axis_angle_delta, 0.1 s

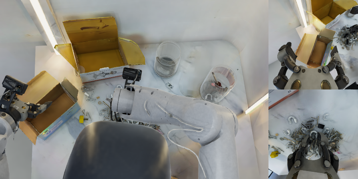R 429 24 20, 28 0 -96, 0 -100 0, 24. L 357 349 194, 80 -21 -57, -27 -96 -3, 121. Camera 89 -36 1273, 30 5 -95, 16 -99 0

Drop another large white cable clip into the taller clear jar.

right position: -0.1 0.0 0.6; rotation: 0.01 1.00 0.02 0.1; gripper: 0.0
